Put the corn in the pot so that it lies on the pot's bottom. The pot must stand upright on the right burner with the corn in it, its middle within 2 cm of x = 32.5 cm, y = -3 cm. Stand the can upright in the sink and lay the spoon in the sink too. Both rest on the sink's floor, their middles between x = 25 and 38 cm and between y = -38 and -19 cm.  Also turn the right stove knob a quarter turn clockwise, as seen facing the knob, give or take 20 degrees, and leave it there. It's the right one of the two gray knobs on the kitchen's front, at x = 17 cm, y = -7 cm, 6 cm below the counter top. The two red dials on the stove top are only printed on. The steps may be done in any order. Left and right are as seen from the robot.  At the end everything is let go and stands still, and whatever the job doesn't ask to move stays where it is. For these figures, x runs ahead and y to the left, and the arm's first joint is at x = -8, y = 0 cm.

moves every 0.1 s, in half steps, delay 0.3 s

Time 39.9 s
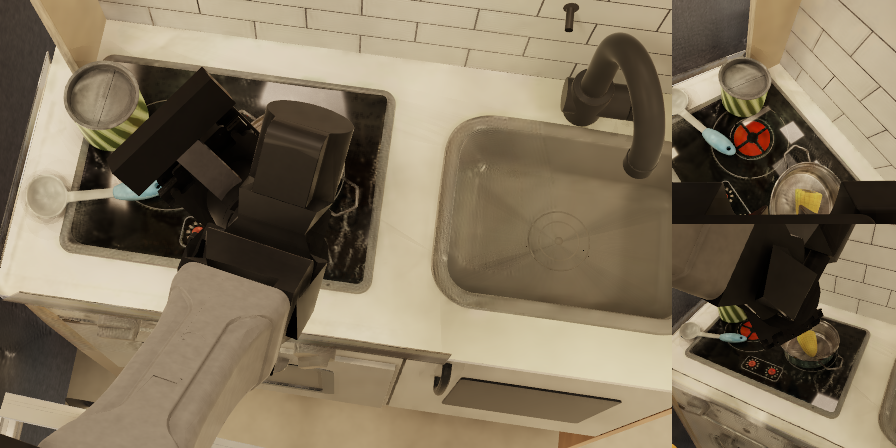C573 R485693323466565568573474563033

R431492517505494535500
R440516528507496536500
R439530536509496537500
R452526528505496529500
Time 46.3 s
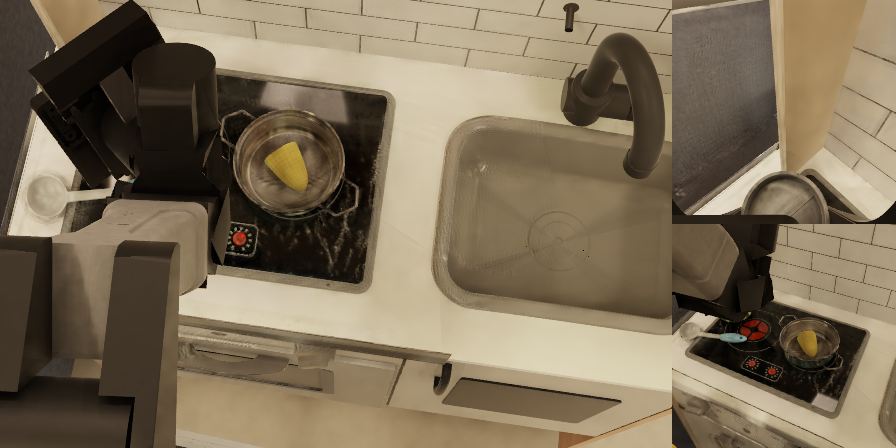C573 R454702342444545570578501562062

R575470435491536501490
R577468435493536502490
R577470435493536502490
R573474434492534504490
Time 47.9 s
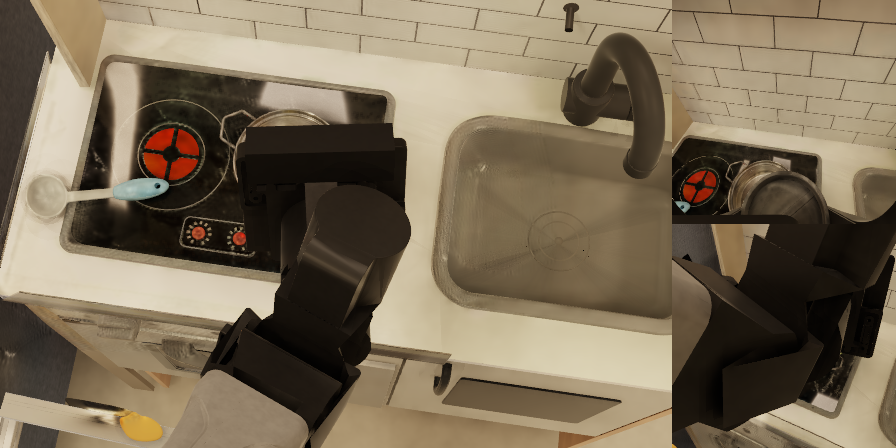C573 R502684319499545589600500501062

R585496512511530493490
R600496515511534493490
R588488513511530493490
R590488516511530491490
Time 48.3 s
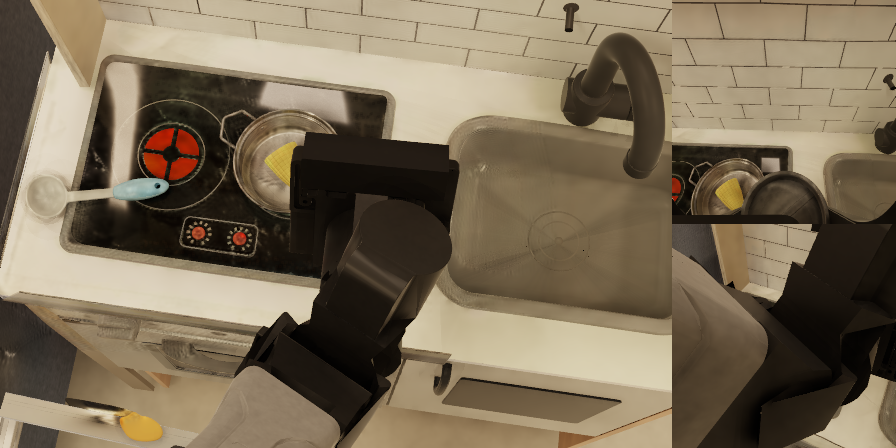C573 R512688318510546588599500488062

R590494516511530491490
R599506513510534495490
R582504507508528494490
R584502507508530494490
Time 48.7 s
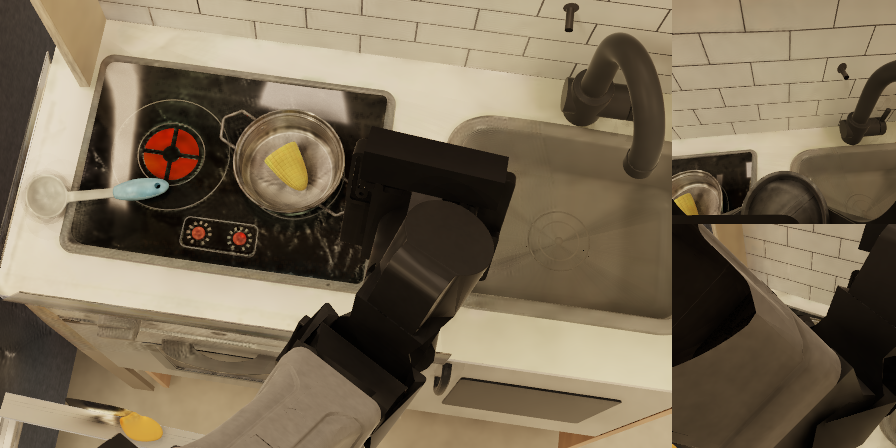C573 R523692319523545586597500474062

R587504512511530493490
R597512514510534495490
R576506507508528494490
R574508506508528494490
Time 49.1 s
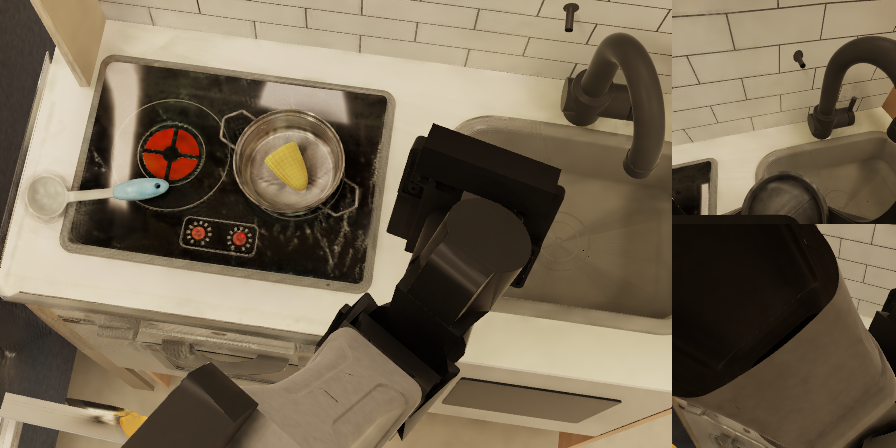C573 R534698320535546582592500461062

R576510511508528494490
R587518512508530494490
R585530512506520494490
R580534514504506493490
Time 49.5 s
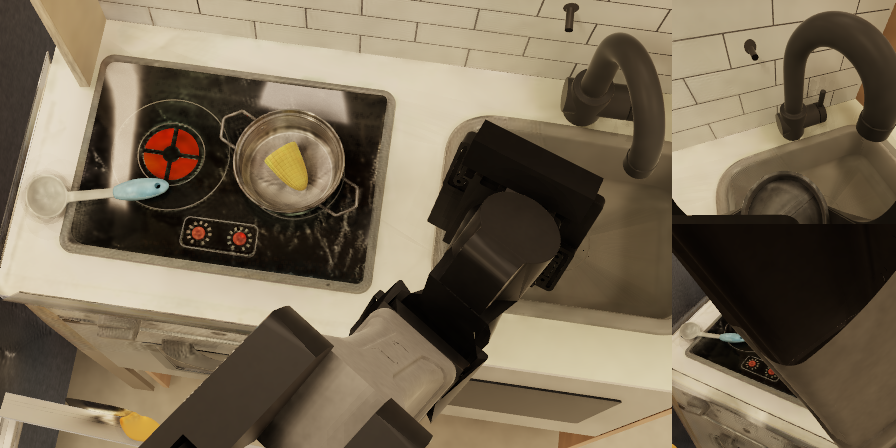C573 R544704321545546577587500450062

R557516511504500493490
R550512508505498491490
R540510512506496489490
R541514516506494489490
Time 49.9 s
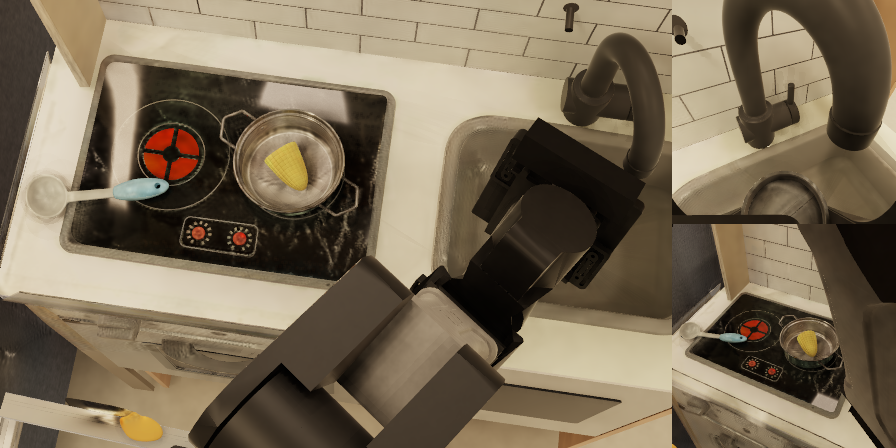C573 R555712323552546572581500442062

R528518510504496493490
R516514508504496495490
R509508510504496495490
R509504510506496496490
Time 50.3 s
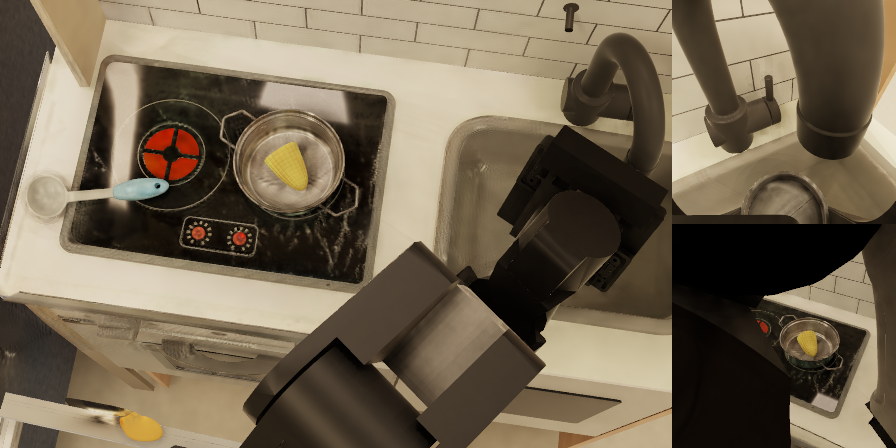C573 R561718324553545571580499441062

R508502509506498496490
R508502509506498496490
R508502509505498497490
R507502511
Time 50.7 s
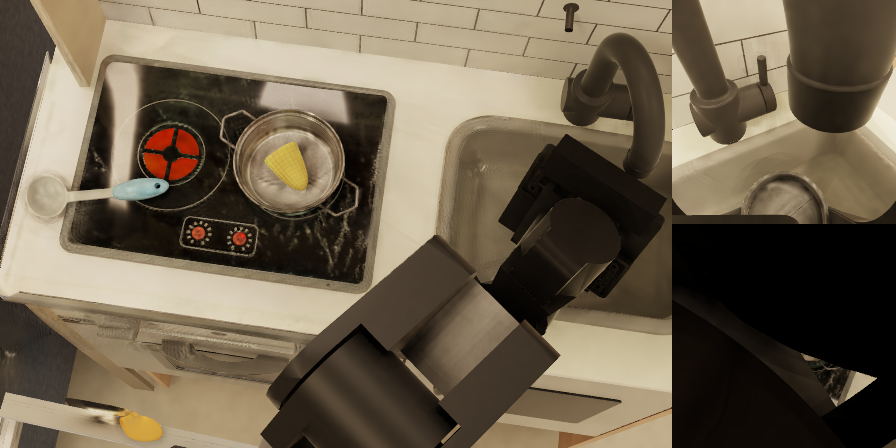C573 R561722324553546571580499440062

R506500508
R503500505
hold
hold
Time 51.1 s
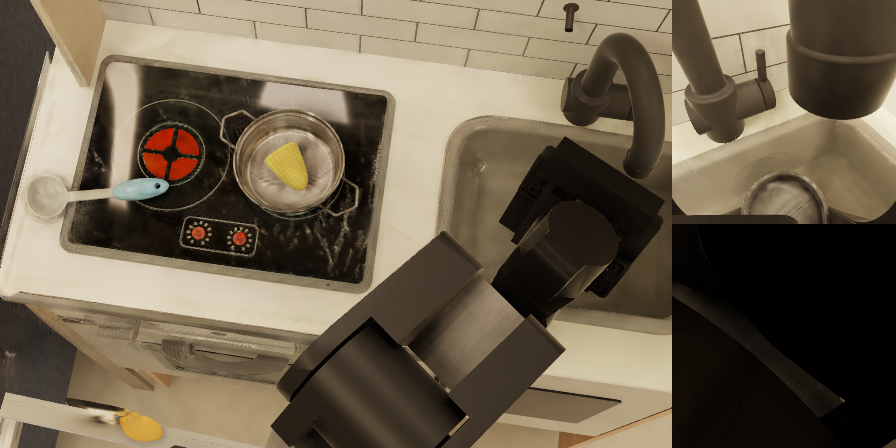C573 R562723324554545572580499440062

hold
hold
hold
hold
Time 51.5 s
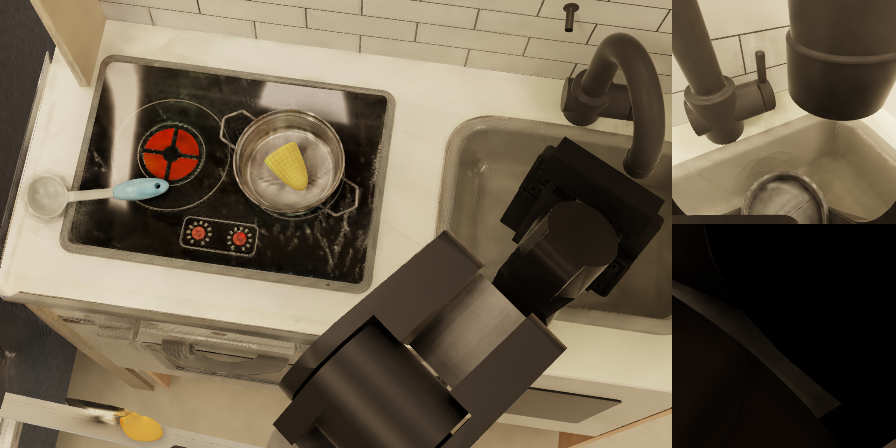C573 R562723325554544572580499440062

hold
hold
hold
hold
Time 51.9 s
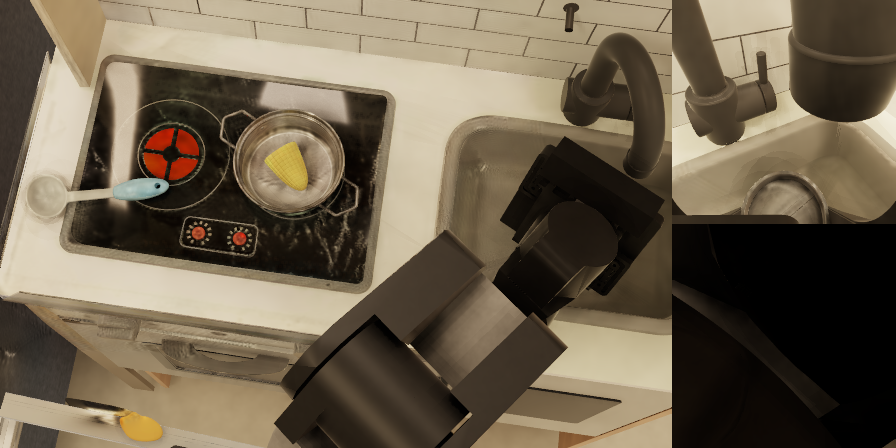C573 R562723325554544572581499441062

R500500500500502500514
R500500500500502500513
R500500500500502500511
hold
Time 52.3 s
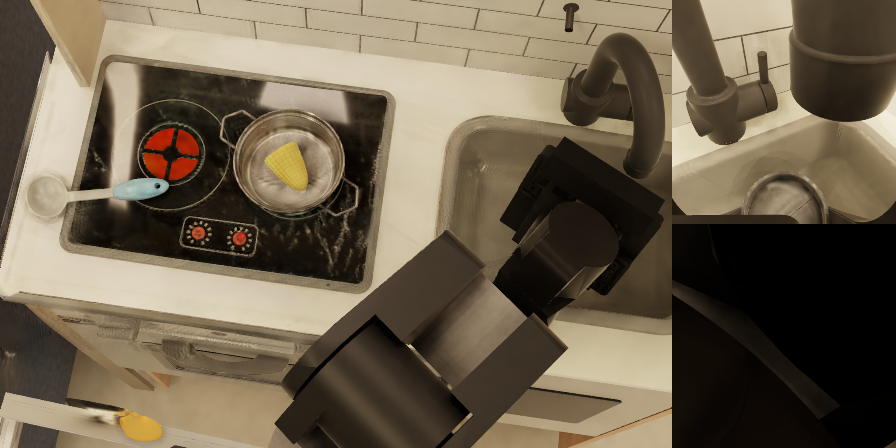C573 R562723325553544573581499441063

hold
hold
hold
R492486487
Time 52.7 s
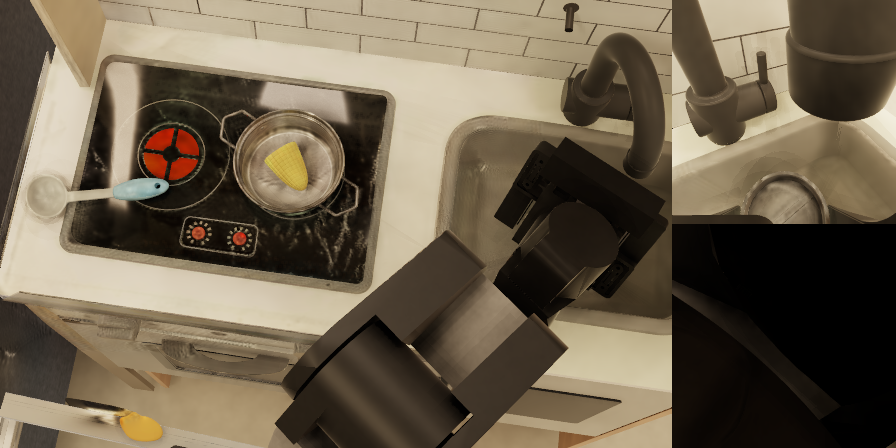C573 R562723325553544573581500441074

R486472474497502501500
R474456466497504501500
R472434465497506501500
R460434450492518506500
R447454438483526513500
R453478444483524513500
R436480453482526515500
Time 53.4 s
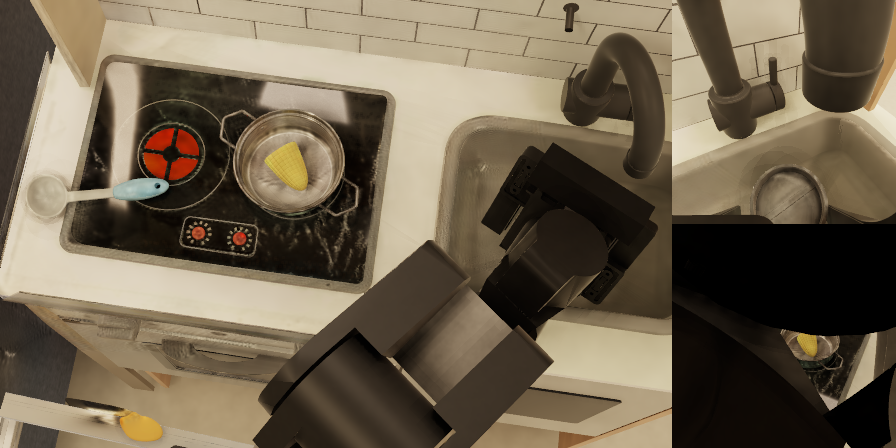C573 R558719322553544573581500441074

R425472453481530513500
R412462453481532513500
R414454460482532509500
R421460458482534509500
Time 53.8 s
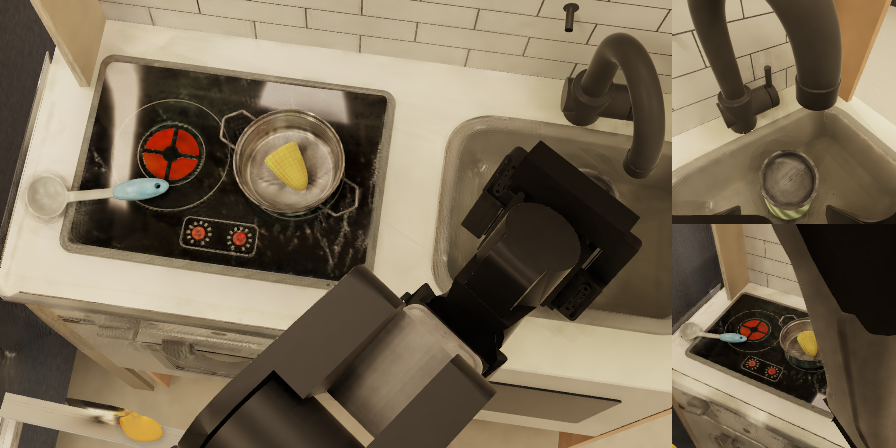C573 R551713317558549565574501433074

R411456463484538509500
R400446470485542508500
R399450468487540508500
R411456463487538506500
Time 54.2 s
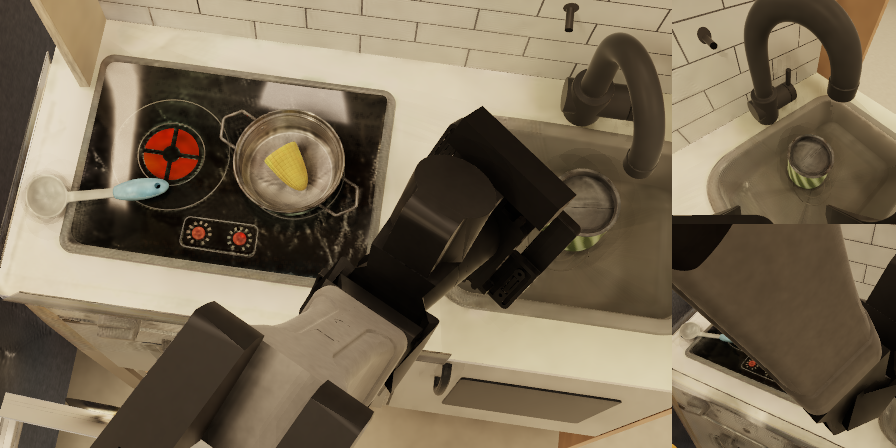C573 R538703318563553557567500425074

R427462458487540506500
R456478455486532504500
R453484457487530502472
R440488459489528502472
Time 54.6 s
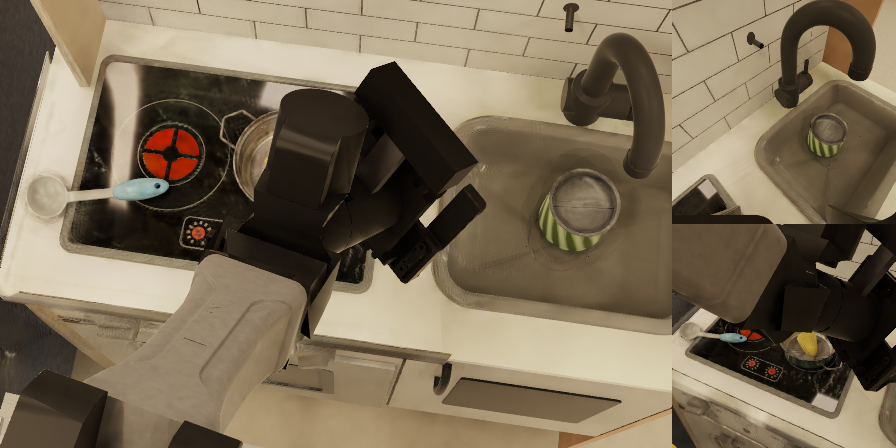C573 R520695320567557548557501418074

R423484465489528502485
R417482472492528504507
R420488469492530504500
R424502462489532502500
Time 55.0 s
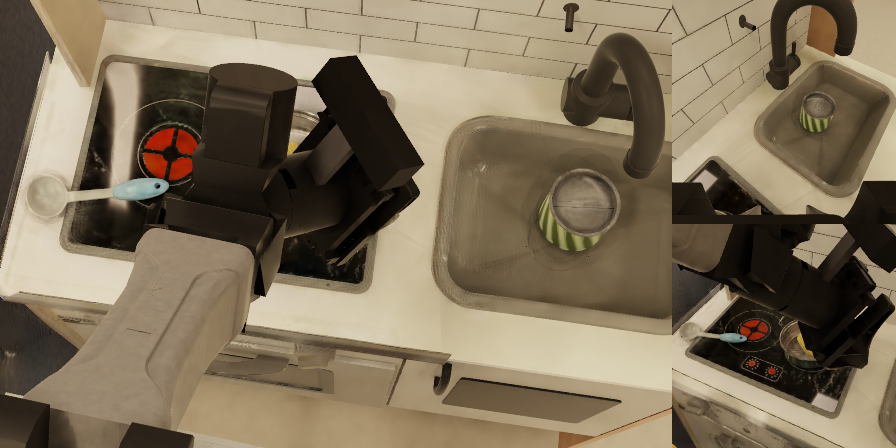C573 R510695318570561537548498412044

R423514459484532503500
R425512460485532501500
R426506462487530502500
R427502465489530502500
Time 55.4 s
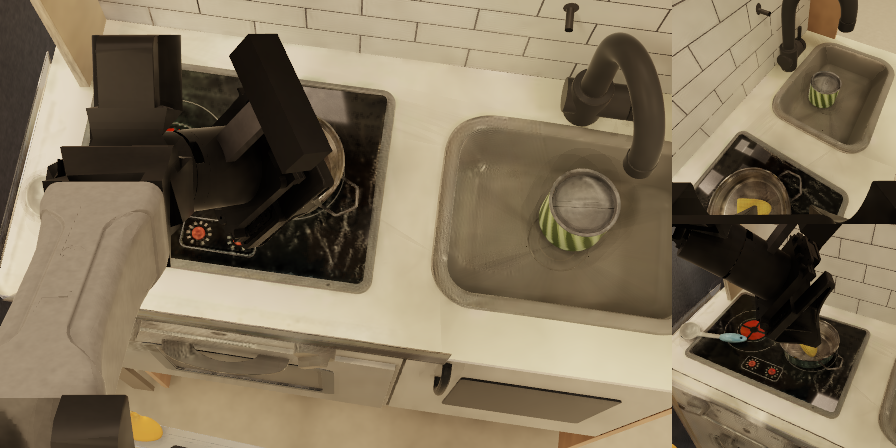C573 R494692320571563531539501408045

R429502467488528504500
R428502469485528506500
R446502467486524504500
R441500469487522506500
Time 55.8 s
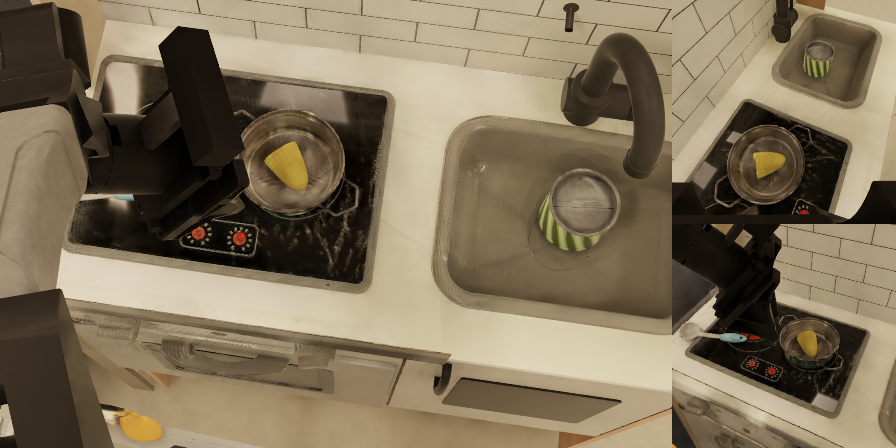C573 R481694321571567522530500404045

R440500471487522506500
R436500476487520506500
R442500478488518504500
R459498478490514503500
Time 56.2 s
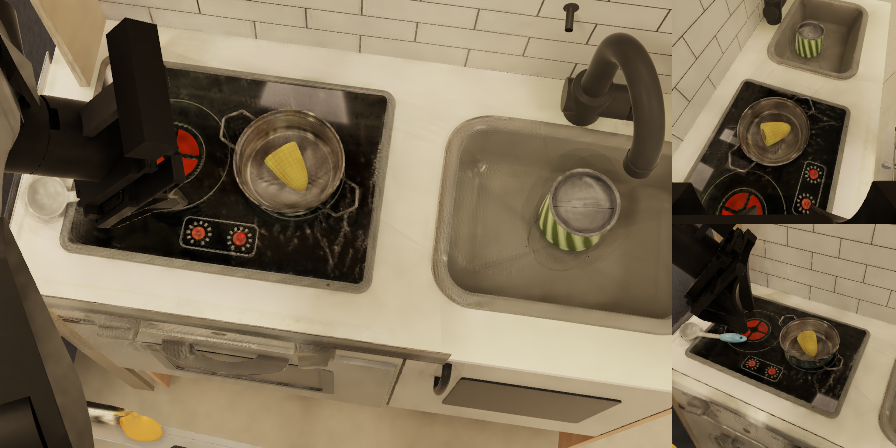C573 R469695323571569513518500402045

R472498482491510501500
R479496487493506502500
R482496490493504502500
R482498490493502502500
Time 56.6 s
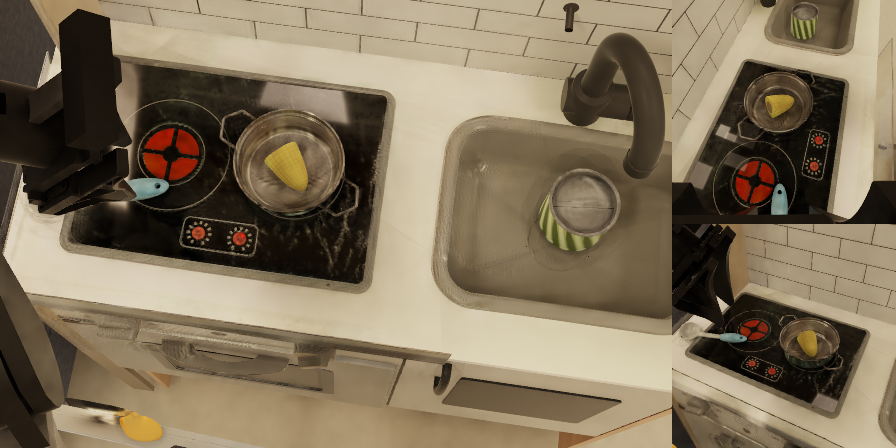C573 R459696325570571509512500401045

R484498490494502500500
R484498490
R484498490494500500500
R487498489494500500500
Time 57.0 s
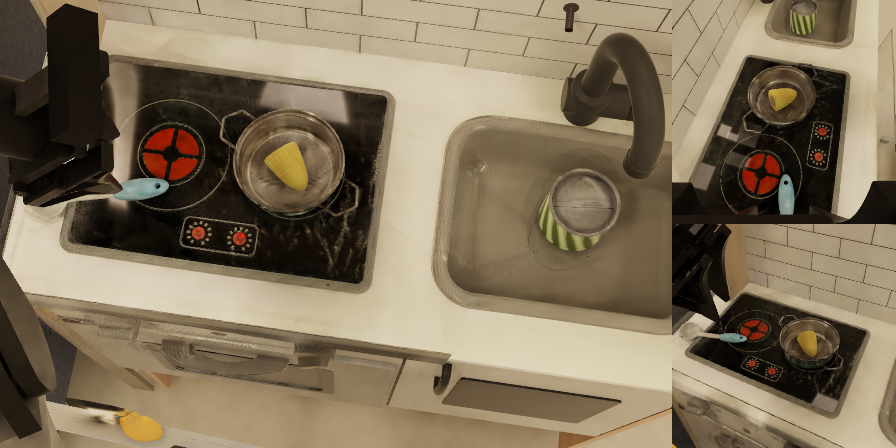C573 R456696326569572508510502401045

R492498485494500500500
R496498482491500501500
R498498482491500501500
R498496482491500501500
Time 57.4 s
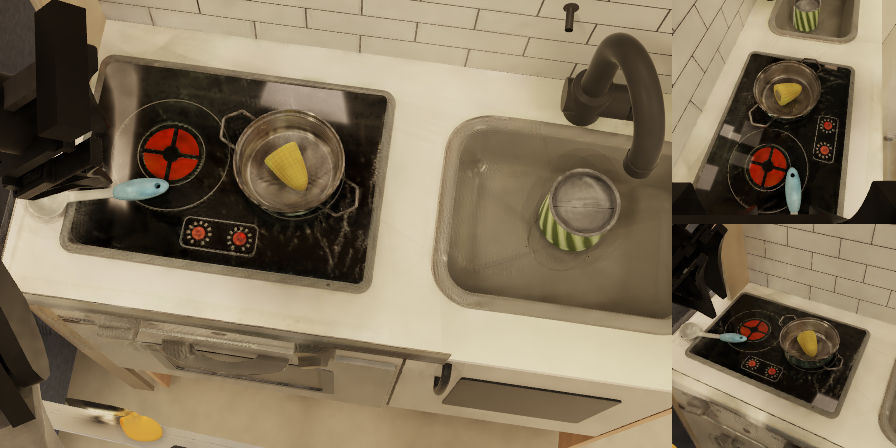C573 R454696328569571509510504401045

R498496482492500499500
R499496485492500499500
R498498489
R498500493
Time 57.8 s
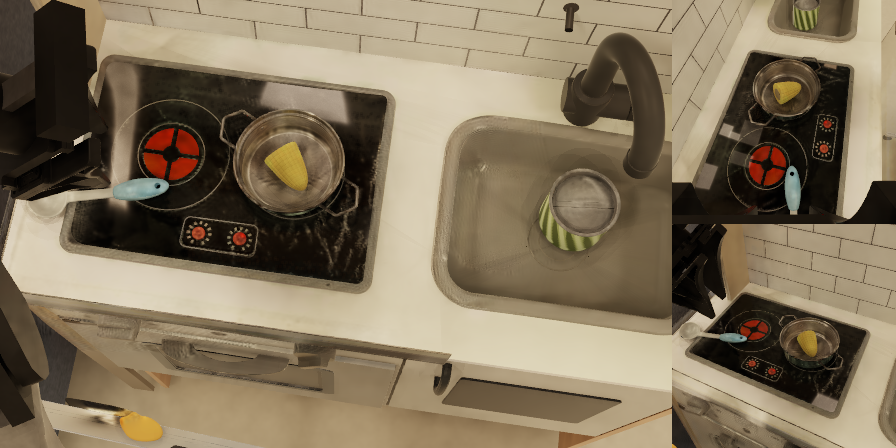C573 R454696328569572508509503400045

R499500496
hold
hold
hold
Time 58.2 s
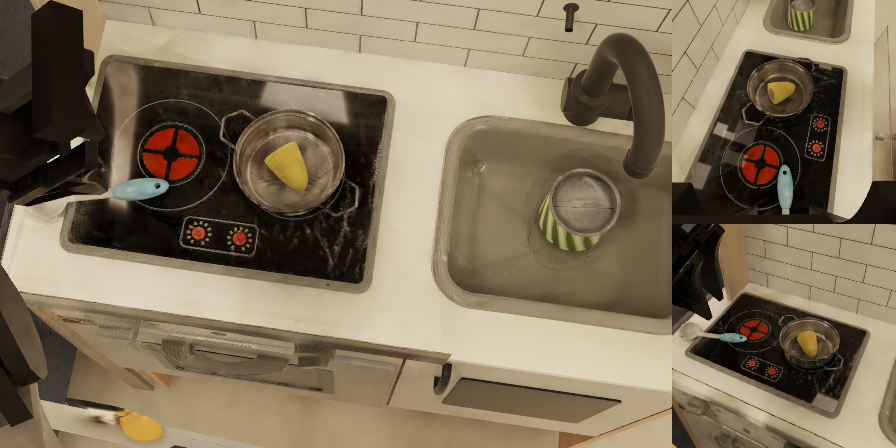C573 R454696326569572506509500400045

hold
R513524506503496499500
R524542510503492497500
R530554512504490495500
R528552516506490496500
R528542522508492496500
R528538522508494494500
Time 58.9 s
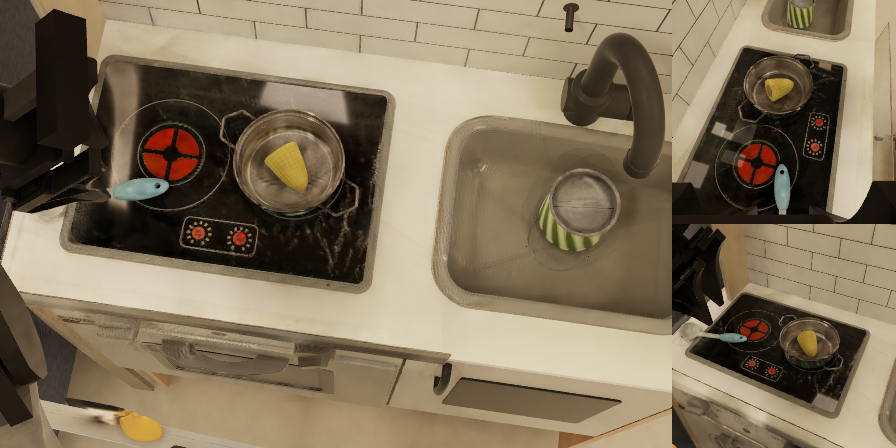C573 R454699325569572506510498401045

R527534520506496494500
R523524514504496493500
R520522511504496495500
R519520506503498497500
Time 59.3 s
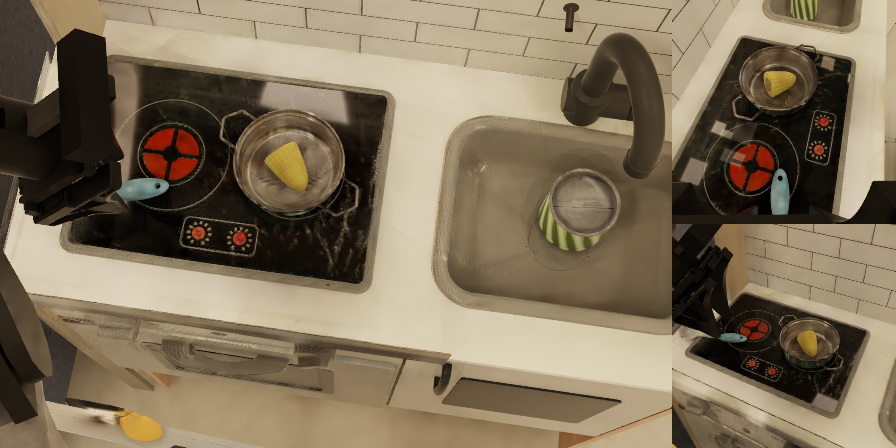C573 R456705325569572508512499401045

R518522504
R518524504501500498500
R516526503
R516520503
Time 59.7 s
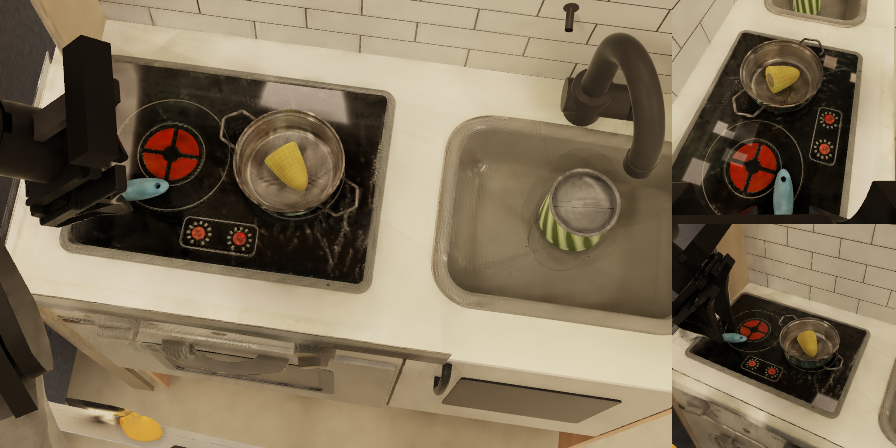C573 R456708326569572508512500401045

R515516501
R515510501
R515510501
R514510503
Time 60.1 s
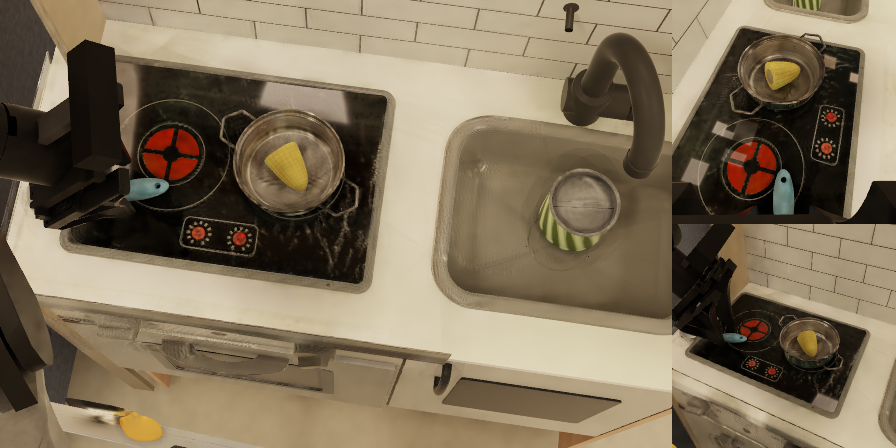C573 R457710326569572508512499401045

R514508503
R514506503
R509502505
R505498504
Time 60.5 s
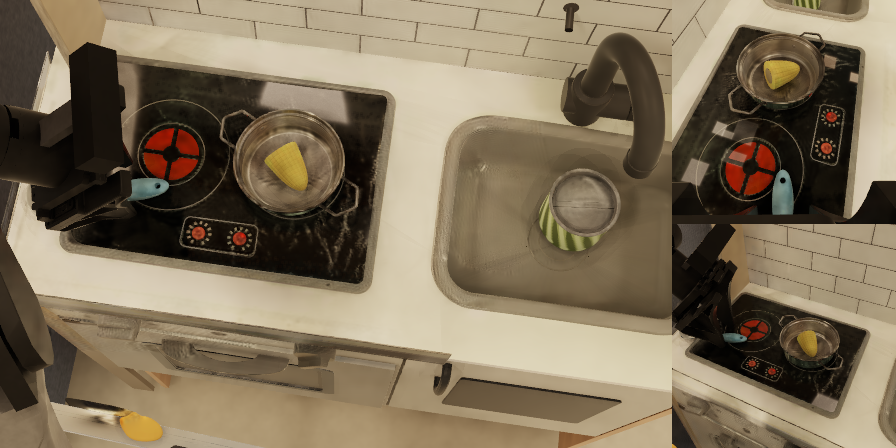C573 R457711326569572508512499401045

R503496505
R501496503
R502496501
hold
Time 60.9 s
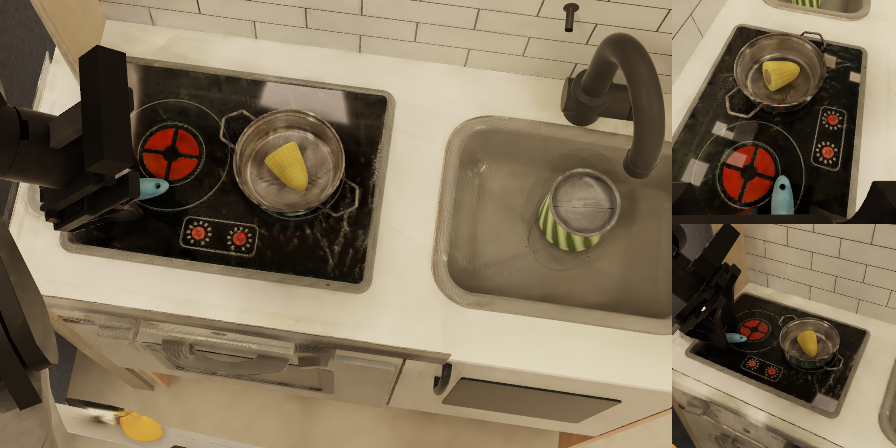C573 R458712326569572508512500401045

hold
R501498498500502500462
R501498498500502500462
R498498499500502500475
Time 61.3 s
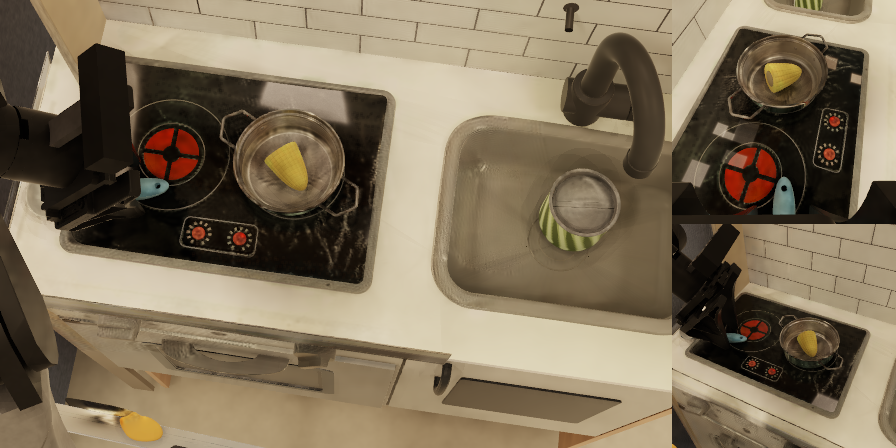C573 R459712326569572509513500401045

R498498499500502500492
R500498500500502500492
R500498500500500500492
R499456502
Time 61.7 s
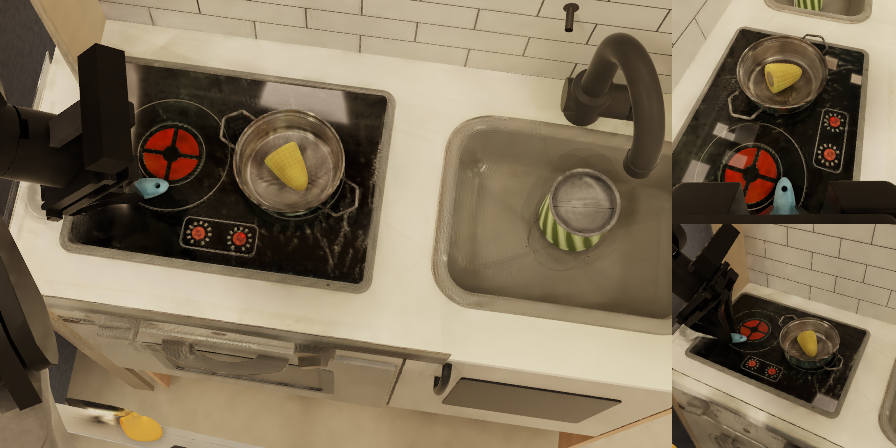C573 R459712326569572509513500401016

R501412503
R524400491503498499490
R547400480509498499490
R563414469507498498490
R575440460504506495490
R575458464504510495490
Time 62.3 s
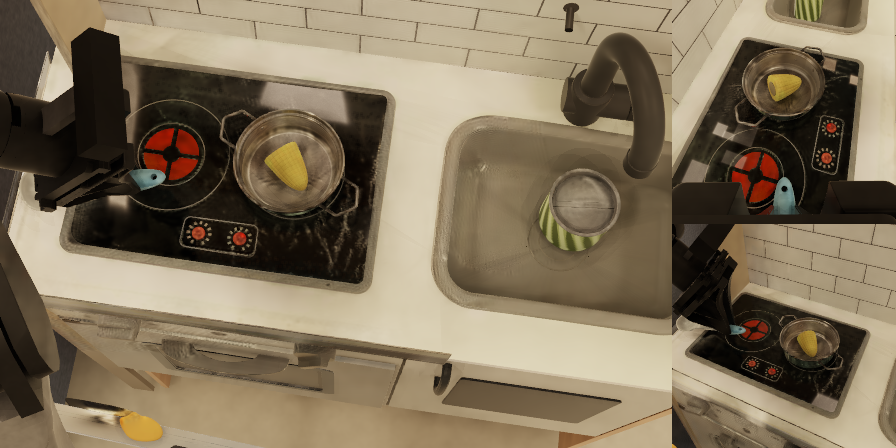C573 R459705326569571509512500401016

R577466461504514495490
R556468472505510497490
R556466479510514497490
R562470479510518497490
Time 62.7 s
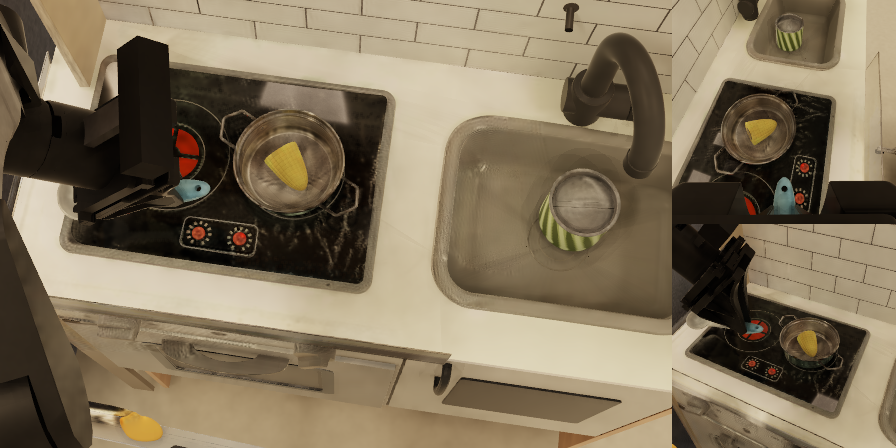C573 R471697319572570505507501400016

R578472469510524495490
R563474477510520497490
R562476479510518497490
R564478479508516496490
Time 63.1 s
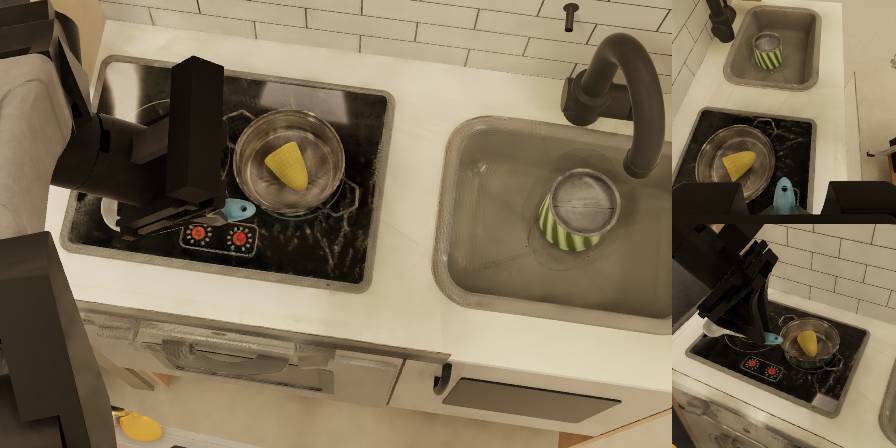C573 R481694315573568499498501400016

R575480473506518496490
R561480481506514496490
R562484485506512494490
R566488486506514494490
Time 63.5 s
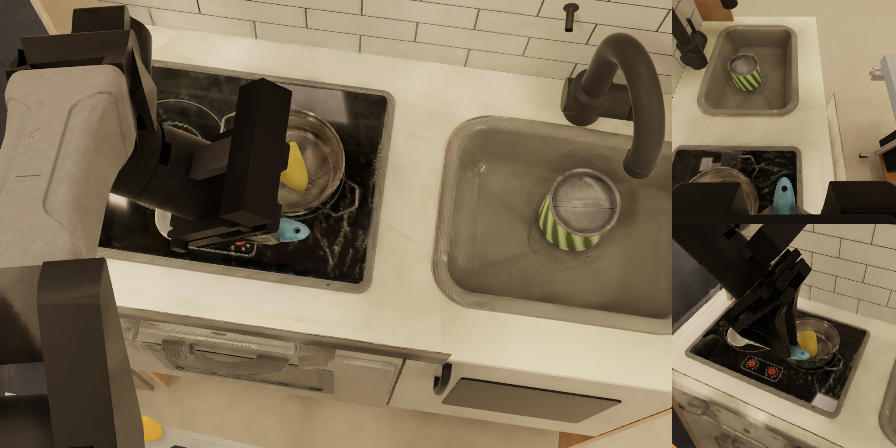C573 R492693310574567490486501401016

R578492482506518494490
R566490486506514496490
R566488493506514494490
R569488502506514494490
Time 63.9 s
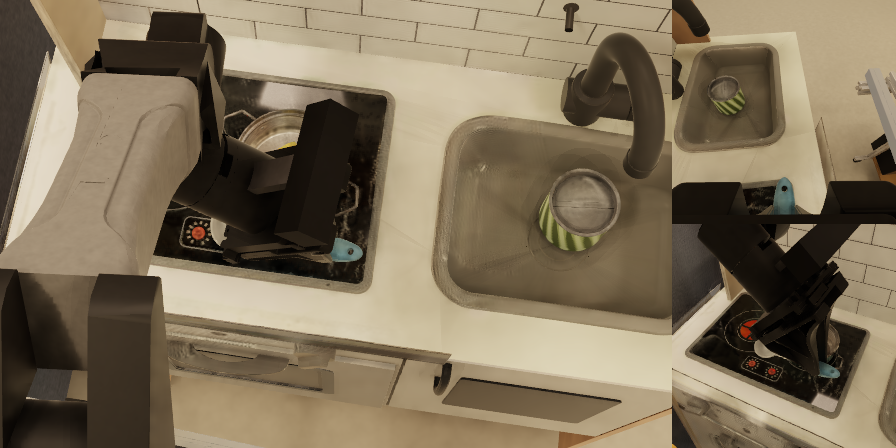C573 R503693307574565482475501403016

R582486509509518492490
R571488514509516492490
R574496512507516492490
R573506508502516494490
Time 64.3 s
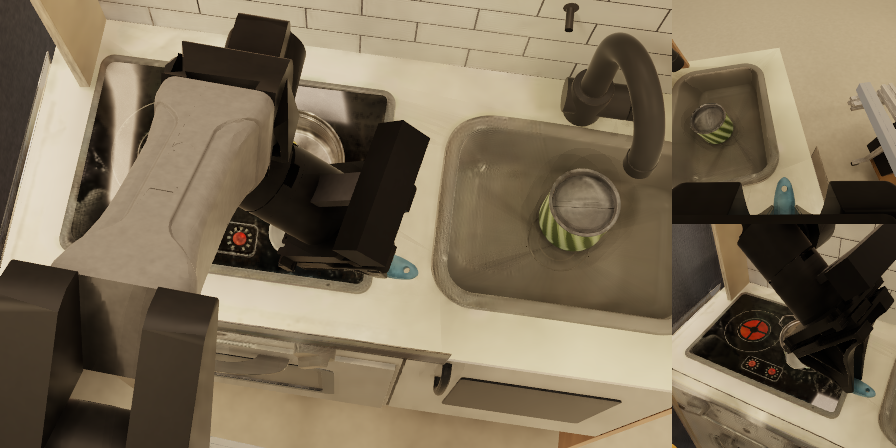C573 R514692303572564474464503407016

R585510506502520494490
R570506505502516494490
R570508507502516494490
R570514511500518494490
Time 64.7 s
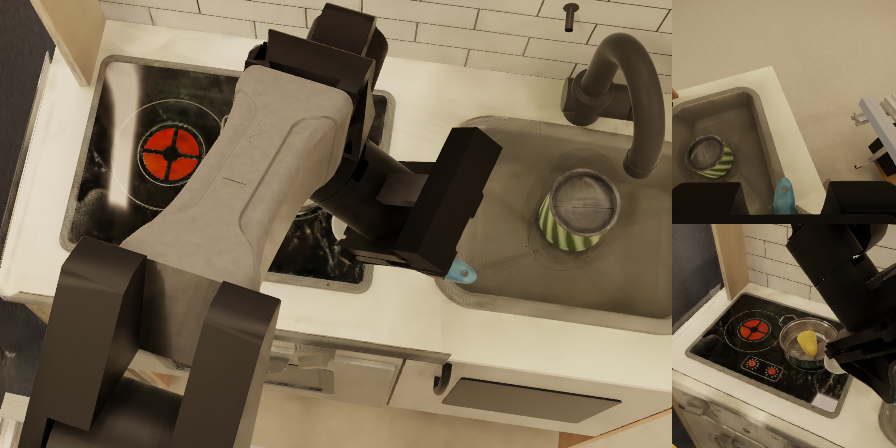C573 R526692303571562467454505411016

R580520512500522494490
R582532513499518496490
R577536516499510496490
R569540526501502496490
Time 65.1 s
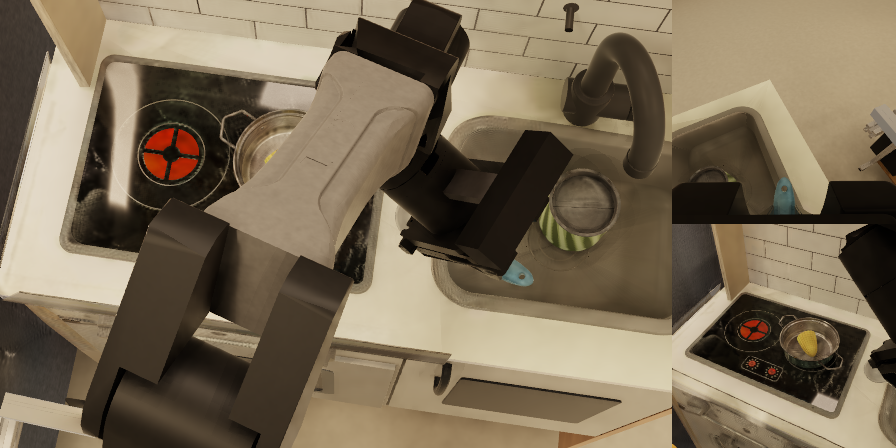C573 R536694304569561461446507416016

R553532531
R547544537506496496490
R542556538506496496490
R541570535506498496490
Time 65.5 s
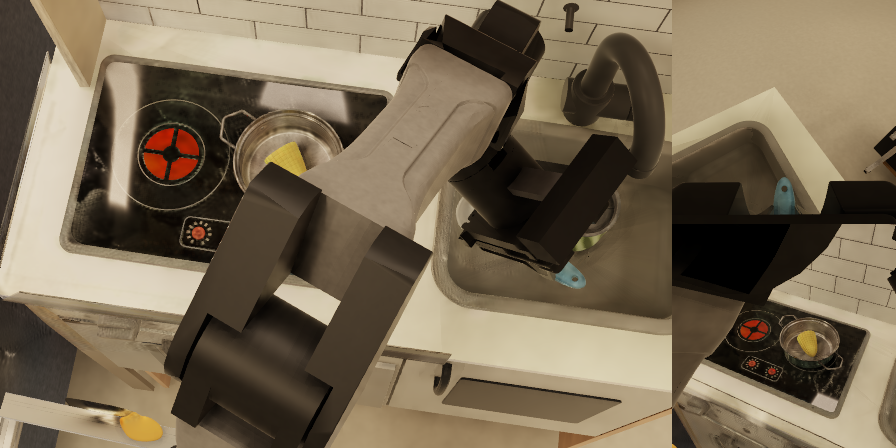C573 R550702305566560454439507421016

R534562531
R523554518503498499490
R513540513503498499490
R508534509502498501490
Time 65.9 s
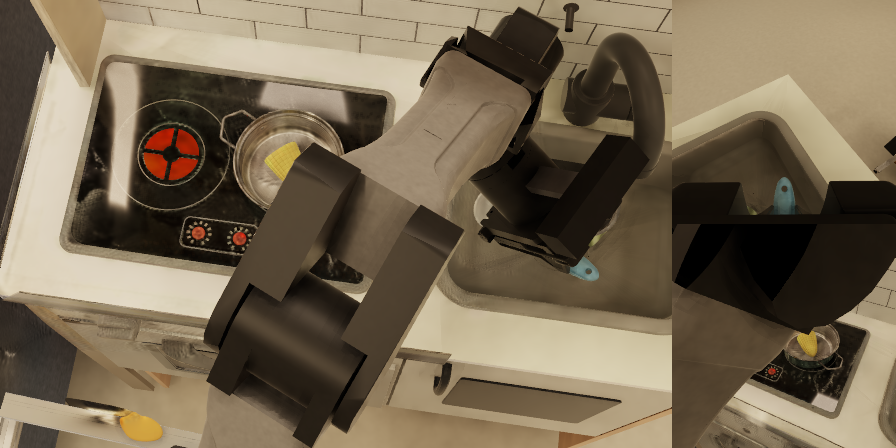C573 R554711309566560455439508421016

R503534503
R500534500499498504490
R498534499
R496536494
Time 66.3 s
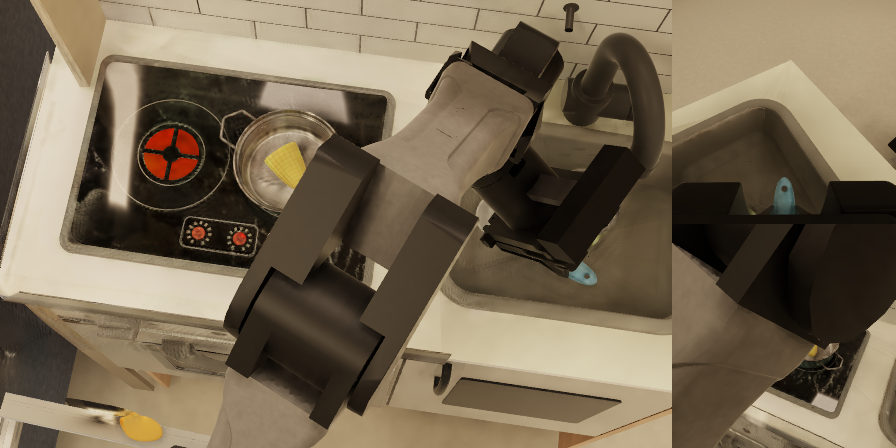C573 R556717310566560455439508421016

R496536494
R494534494498498506490
R494536494498498506490
R494530494498498506490
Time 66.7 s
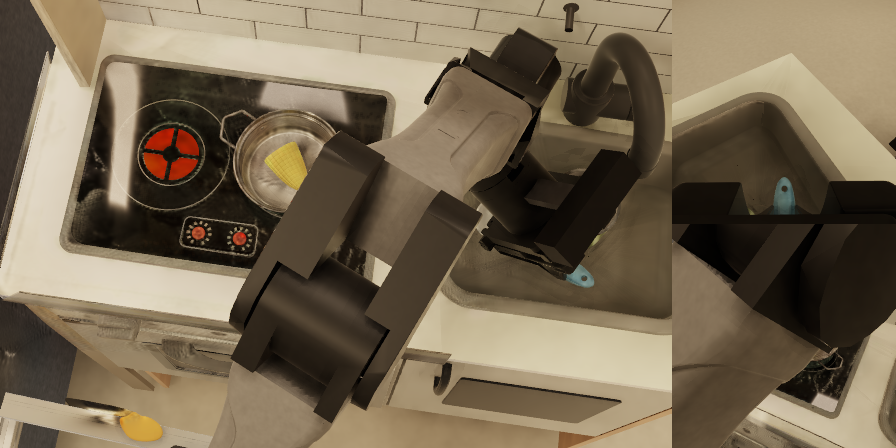C573 R556720310566560455439507421016

R496526494498498506490
R495522496498498506490
R497520497
R497520497
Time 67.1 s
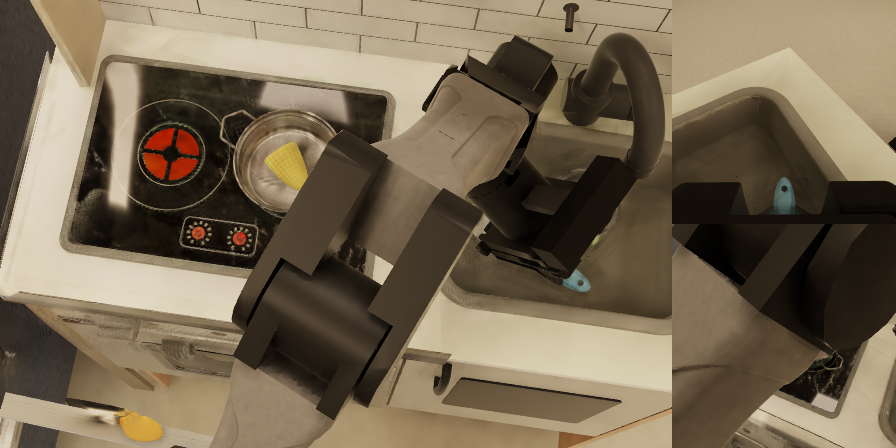C573 R555722309566560454439507421016

R497518497
R496516499
R496512499
R496508501
R496504501
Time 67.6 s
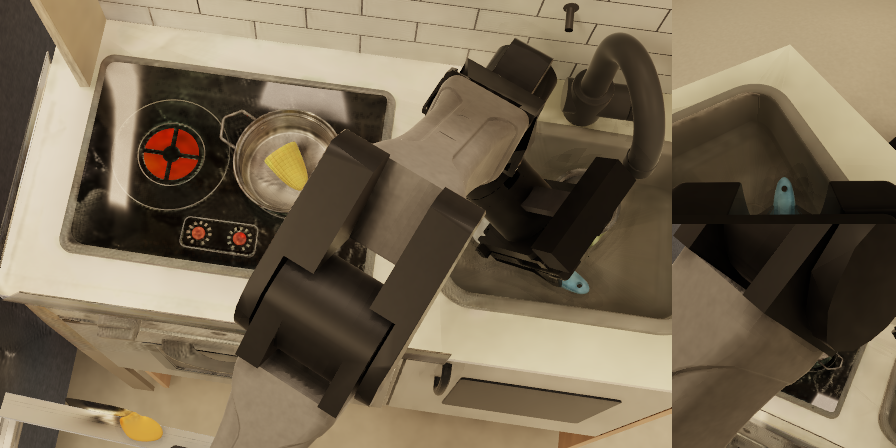C573 R555724309566560454440506420016

hold
hold
hold
hold
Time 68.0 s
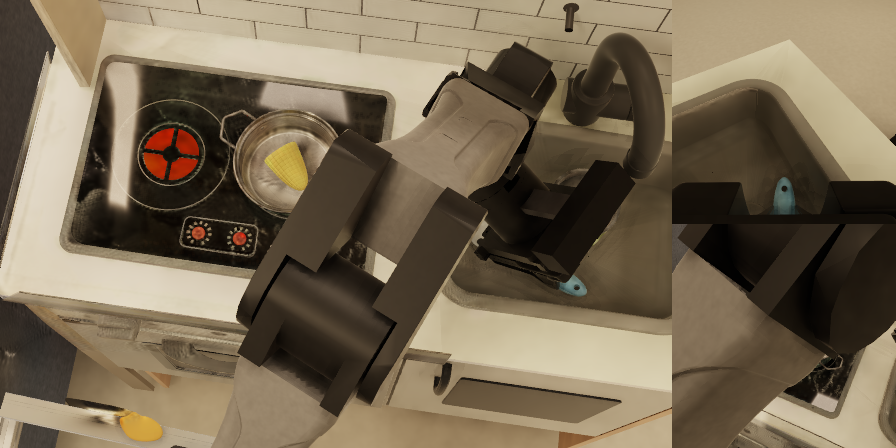C573 R555725309565561454440505420016

hold
R500498500500502500517
R500498500500502500517
R500498500500502500515
hold
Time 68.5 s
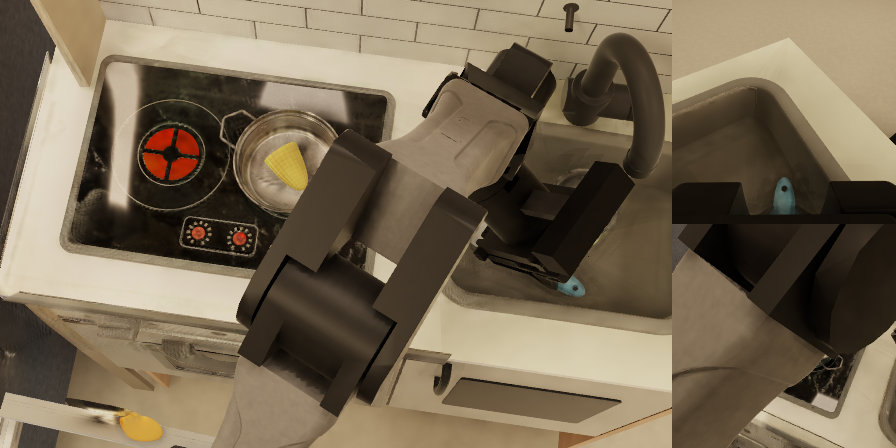C573 R555725309565561455440504420016

hold
hold
hold
R491470508504498501500
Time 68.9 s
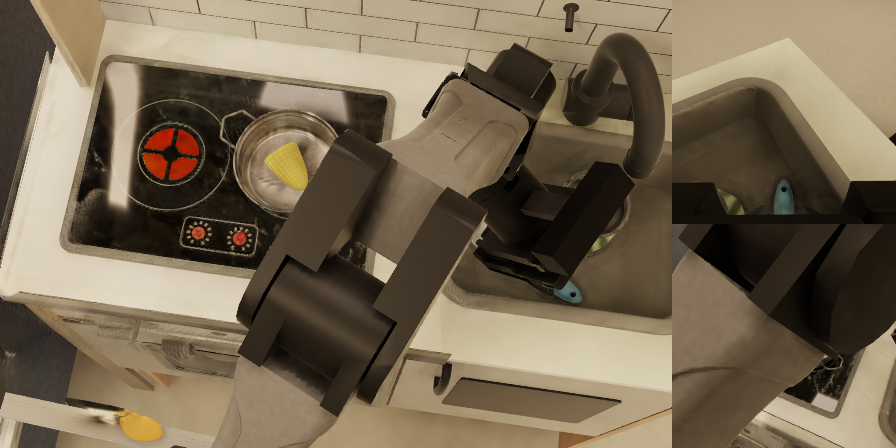C573 R555725309565561454440504420032

R479444512504496506500
R468416519514488509500
R463386528527480509500
R446362528536470512500
